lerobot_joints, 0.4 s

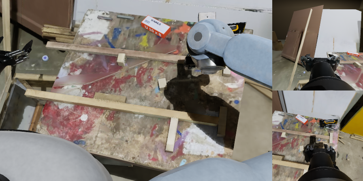R joints 16 25 -69 109 127 -28 53, 478 -282 75, 36 -1 -93, 0 -100 1, 55. L joints 75 -67 -38 -111 -21 22 7, 546 300 153, 95 -12 -28, -14 -99 -2, 103. Camera -6 -206 850, 46 13 -88, 7 -99 -12
{"right_j1.pos": 16.1, "right_j2.pos": 24.8, "right_j3.pos": -69.4, "right_j4.pos": 109.2, "right_j5.pos": 126.7, "right_j6.pos": -28.4, "right_j7.pos": 52.9, "right_grip.pos": 54, "left_j1.pos": 74.6, "left_j2.pos": -67.4, "left_j3.pos": -37.8, "left_j4.pos": -110.8, "left_j5.pos": -21.2, "left_j6.pos": 21.9, "left_j7.pos": 6.9, "left_grip.pos": 100}

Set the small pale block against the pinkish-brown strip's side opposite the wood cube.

{"right_j1.pos": 16.4, "right_j2.pos": 31.7, "right_j3.pos": -69.7, "right_j4.pos": 110.5, "right_j5.pos": 130.6, "right_j6.pos": -29.9, "right_j7.pos": 57.2, "right_grip.pos": 53, "left_j1.pos": 74.6, "left_j2.pos": -67.4, "left_j3.pos": -37.8, "left_j4.pos": -110.8, "left_j5.pos": -21.2, "left_j6.pos": 21.9, "left_j7.pos": 6.9, "left_grip.pos": 100}
